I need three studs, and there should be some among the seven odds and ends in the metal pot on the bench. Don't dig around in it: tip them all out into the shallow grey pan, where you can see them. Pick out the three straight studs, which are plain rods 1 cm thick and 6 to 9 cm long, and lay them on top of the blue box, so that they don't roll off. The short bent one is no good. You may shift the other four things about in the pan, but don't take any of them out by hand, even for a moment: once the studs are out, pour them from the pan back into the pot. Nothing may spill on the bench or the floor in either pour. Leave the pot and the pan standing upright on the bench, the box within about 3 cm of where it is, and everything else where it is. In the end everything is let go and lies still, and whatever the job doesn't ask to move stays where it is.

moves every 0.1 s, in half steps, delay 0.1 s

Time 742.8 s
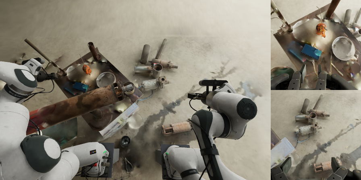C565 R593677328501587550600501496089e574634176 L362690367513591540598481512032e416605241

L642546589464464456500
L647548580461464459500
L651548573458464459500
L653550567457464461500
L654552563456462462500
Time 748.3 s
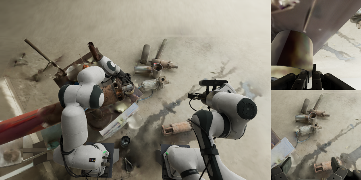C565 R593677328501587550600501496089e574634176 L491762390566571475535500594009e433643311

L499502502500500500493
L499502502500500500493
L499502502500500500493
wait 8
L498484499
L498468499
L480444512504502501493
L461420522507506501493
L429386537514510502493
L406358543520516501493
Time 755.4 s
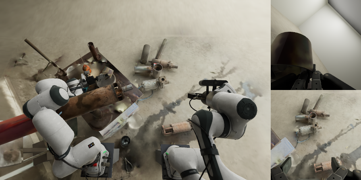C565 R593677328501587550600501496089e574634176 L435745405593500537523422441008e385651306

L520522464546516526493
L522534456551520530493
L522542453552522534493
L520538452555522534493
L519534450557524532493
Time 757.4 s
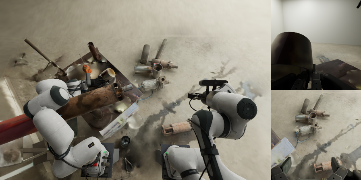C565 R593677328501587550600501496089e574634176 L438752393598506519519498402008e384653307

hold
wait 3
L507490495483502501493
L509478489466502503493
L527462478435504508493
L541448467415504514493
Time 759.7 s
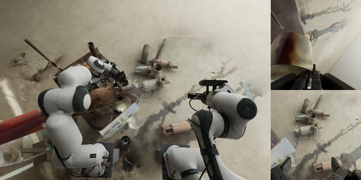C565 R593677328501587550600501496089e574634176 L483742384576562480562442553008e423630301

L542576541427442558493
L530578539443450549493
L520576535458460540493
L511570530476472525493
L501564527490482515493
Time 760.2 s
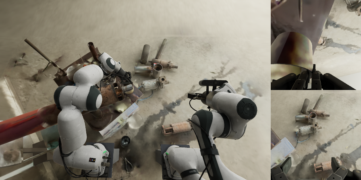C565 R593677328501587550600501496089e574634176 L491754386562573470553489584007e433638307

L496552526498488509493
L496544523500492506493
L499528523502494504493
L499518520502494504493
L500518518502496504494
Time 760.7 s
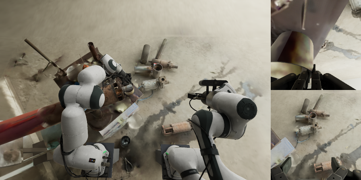C565 R593677328501587550600501496089e574634176 L491761387560574470550495587007e434642310

L499516517503496503494
L499516517505496504524
L500516516505496504524
L500516516503496503522
L499512510503498503512
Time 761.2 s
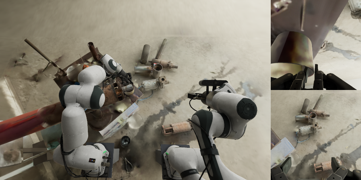C565 R593677328501587550600501496089e574634176 L491761388560574471549495587022e434643311

L500510506
L500504503
hold
hold
hold
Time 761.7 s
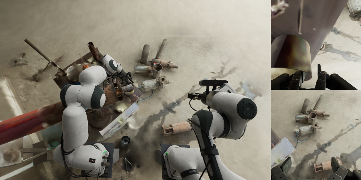C565 R593677328501587550600501496089e574634176 L491763389560575472548494587030e435644311

hold
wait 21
L500484500
L500470500
L493438499
L484414497
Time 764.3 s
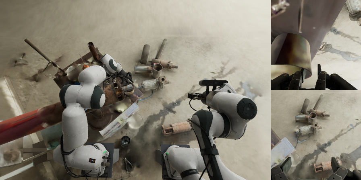C565 R593677328501587550600501496089e574634176 L491761390560575473548494588030e435642310

L437410497518518510500
L390420496534534521500
L351446494546550529500
L333468492552558534500
L329494494553562537500
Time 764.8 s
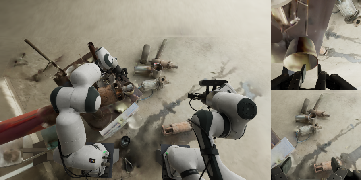C565 R593677328501587550600501496089e574634176 L476747391548585477562486577030e432632303

L332512494550566537500
L335526494544568540500
L336536495540570542500
L351544497534566540500
L364550497529562537500
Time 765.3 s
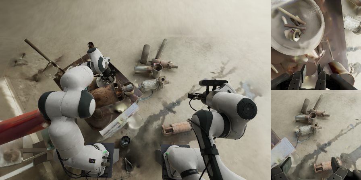C565 R593677328501587550600501496089e574634176 L443749392519598491589487543030e430623294

L398548497519550530500
L425544499513538522500
L459528502508526515500
L480514504505516510500
L494508508503512505500
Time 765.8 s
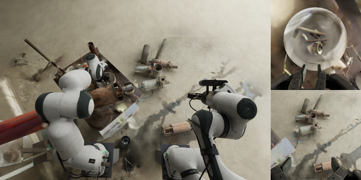C565 R593677328501587550600501496089e574634176 L426757390503600499598497520030e429622293

L497504510502510504500
L495504509502508504500
L494504508502506504500
L495504509500506503500
L498504506
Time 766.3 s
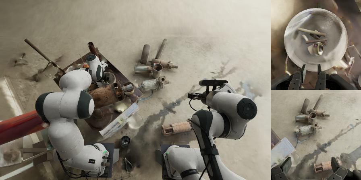C565 R593677328501587550600501496089e574634176 L426757391501600500599499517030e429622293

L498504506
L499504504
L499504504
L500504506
L500504506
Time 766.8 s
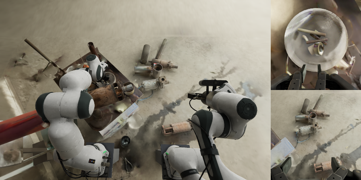C565 R593677328501587550600501496089e574634176 L426757391501600500599499515030e429622293

L500502506
L499500504
hold
hold
hold
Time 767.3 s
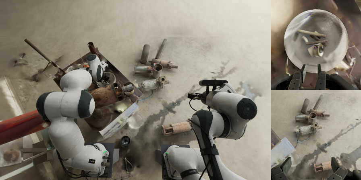C565 R593677328501587550600501496089e574634176 L425757392500600500599500515030e429623294

hold
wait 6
L502506513500496500540
L504512527500494500540
L505526549500488500540
L507542566500480500540
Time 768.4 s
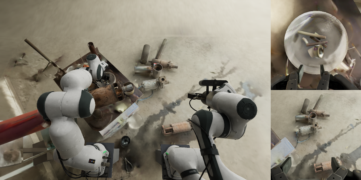C565 R593677328501587550600501496089e574634176 L425758393500600501599500515047e429624295

L507554566498476499533
L508560559498476499525
L508558543500480497516
L507552529500484497507
L506532521501488496500
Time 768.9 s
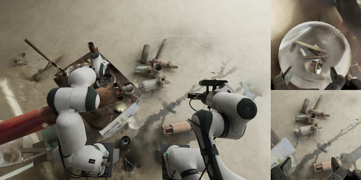C565 R593677328501587550600501496089e574634176 L426766402499600500597501525085e431632303

L507516516501492496500
L505506515503494497500
L505500512503494497500
L505500510503494497500
L505502507503494497500
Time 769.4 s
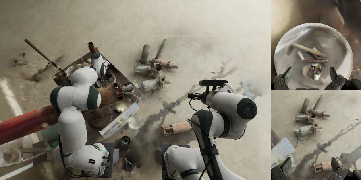C565 R593677328501587550600501496089e574634176 L426769403499600500596501526085e431635306

L505504504501494496500
L502504504
L500504503
hold
hold
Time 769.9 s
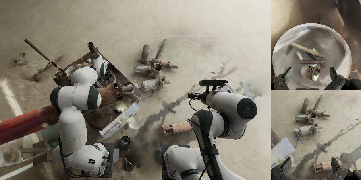C565 R593677328501587550600501496089e574634176 L426769404500600500596500529085e431635306

hold
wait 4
L503506503
L503512505
L503522505
L502528504
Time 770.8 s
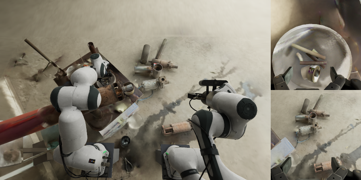C565 R593677328501587550600501496089e574634176 L426770404501600500596499529085e431636306

L502530504
L502530504
L502522504
L500518503
L500510503
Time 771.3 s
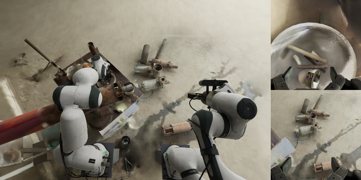C565 R593677328501587550600501496089e574634176 L426775404501600500596499530085e431639308

L500506503
L500502503
hold
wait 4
L500502500500500500460
L500502500500500500460
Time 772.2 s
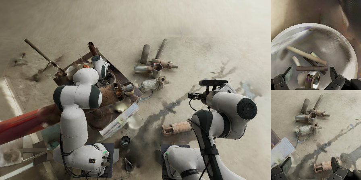C565 R593677328501587550600501496089e574634176 L426776405501600500595499530083e431639309

L500500500500500500460
L500500500500500500460
L500500500500500500460
L500500500500500500460
L500500500500500500460
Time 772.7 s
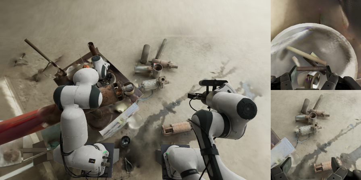C565 R593677328501587550600501496089e574634176 L426776405501600500595499530068e431640309

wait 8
L500490500
L500478500
L498450499
L498424496
L459400483499512502490
L420382471496526502490
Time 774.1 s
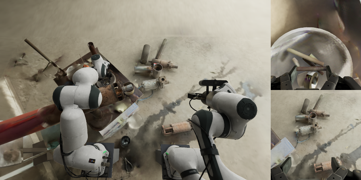C565 R593677328501587550600501496089e574634176 L427772407501600502596498529068e430638308

L369402457496554502490
L334428443495578503490
L316460433495594503490
L318482430495602503490
L329496433495608503490
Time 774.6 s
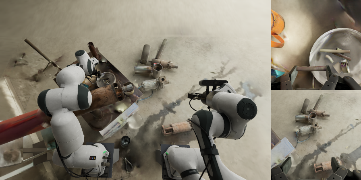C565 R593677328501587550600501496089e574634176 L400759404502600503599499489068e420631303

L336504437495610503490
L347512446496612505490
L353520451497610503490
L378530462497598503490
L397536473497586503490
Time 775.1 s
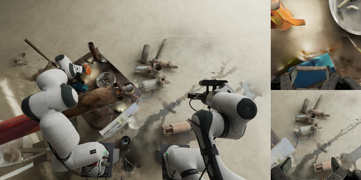C565 R593677328501587550600501496089e574634176 L367761395502600501570499428068e405632301

L425540486499564504490
L447542494499548504490
L469542500499530504490
L480540502496518505490
L489532501496510505490
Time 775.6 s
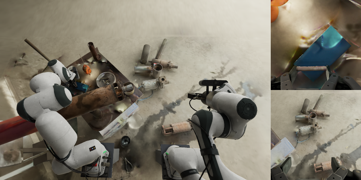C565 R593677328501587550600501496089e574634176 L354769391503600501542500409068e396636301

L492526501496506505490
L494516500498504506490
L493508499498504506490
L494502498
L494500498
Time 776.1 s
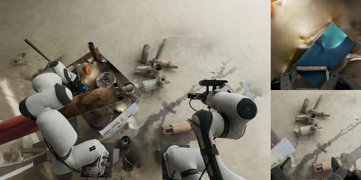C565 R593677328501587550600501496089e574634176 L353773392503600501540500408068e395639303

L495500496
L495500496
L495500496497500503514
L497500497499498502514
L498500499499498502514
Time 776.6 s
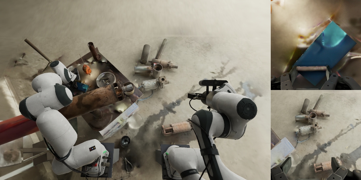C565 R593677328501587550600501496089e574634176 L353773392501600500538499407072e395639303

L500500497498498499507
hold
hold
hold
hold
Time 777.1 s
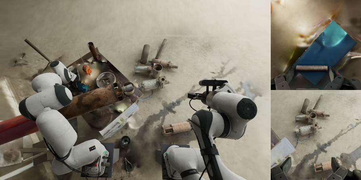C565 R593677328501587550600501496089e574634176 L352773392501600500539499408082e395639303

hold
hold
hold
hold
hold
hold
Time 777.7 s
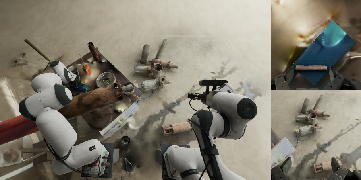C565 R593677328501587550600501496089e574634176 L353773391501600499539499408082e395639303

hold
L502486501
L502472501
L523450507500496500500
L545432509502492501500
L581426513502458501460
L608430515499426502460
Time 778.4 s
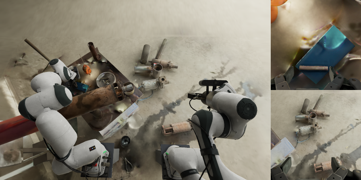C565 R593677328501587550600501496089e574634176 L355768394501600500543499410080e397637303

L626446512499402502460
L633458510500392500460
L630470508500386500463
L624476506500382500473
L618480506500382500482
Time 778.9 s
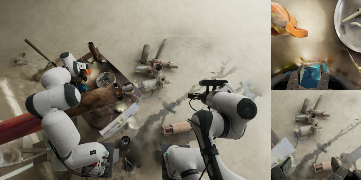C565 R593677328501587550600501496089e574634176 L378761401501600500587499451036e409633303

L614482508500382500491
L613484509500380500500
L609486511502380501500
L606490514503380500500
L602494519503382500500
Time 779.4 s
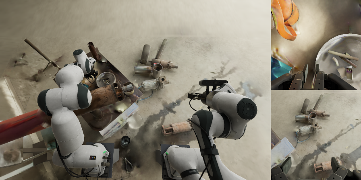C565 R593677328501587550600501496089e574634176 L401759405500600499597500525023e422633304

L595502521503382500500
L588508523502380501500
L579514525502382501500
L569518527502384501500
L552520526503398503500
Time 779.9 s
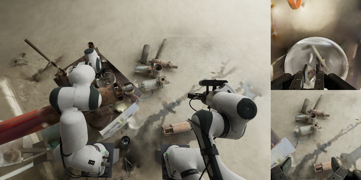C565 R593677328501587550600501496089e574634176 L421761407500600499552500585023e433635305

L537520524503410503500
L520526520503438503500
L511530518504460501500
L501520514504478501500
L496510515504488501500
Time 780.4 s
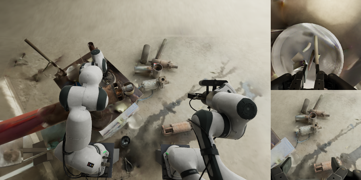C565 R593677328501587550600501496089e574634176 L428766409500600498510502599023e439639307

L493500518506494502500
L494494516507496501500
L496492515507496501500
L496492515506496500500
L495494512
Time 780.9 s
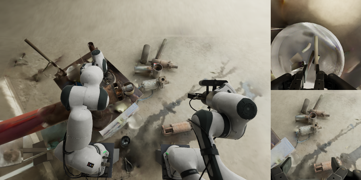C565 R593677328501587550600501496089e574634176 L428767410500600498507502600023e440640308

L498498509
L499502504
hold
hold
hold
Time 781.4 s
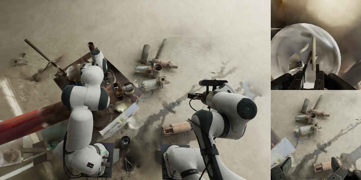C565 R593677328501587550600501496089e574634176 L428767411500600500506500600023e441641308

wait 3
L500498503
L499498507500498500500
L499508507
L499518507
L499528507
L499534507
L501534508
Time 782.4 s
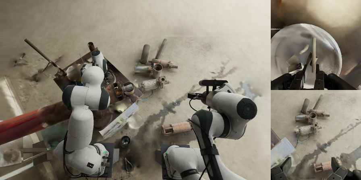C565 R593677328501587550600501496089e574634176 L427769411499600500505500600023e441642309

L504530508
L505524510
L506518508
L508512509
L508510509
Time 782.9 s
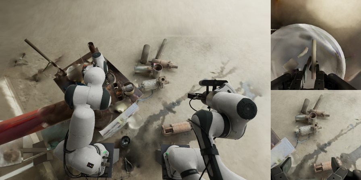C565 R593677328501587550600501496089e574634176 L426774411498600500504500600023e442645310

L508506509
L509504508
L508504506
L508504506
L505504507
